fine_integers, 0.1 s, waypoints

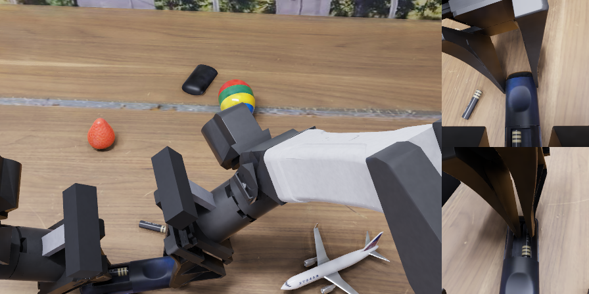R 292 82 15, -22 76 -61, 96 29 2, 39. L 274 173 30, 35 -70 -63, -93 -20 -30, 13. Camera -121 1 704, 67 4 -74, 6 -100 0
29248,8237,1533,-13791,-18736,-6964,3872,27428,17344,2956,18943,-17620,11635,1315

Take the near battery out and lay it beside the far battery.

29203,8312,1556,-13782,-18698,-6956,0,27149,17365,1861,18766,-17538,11433,1446
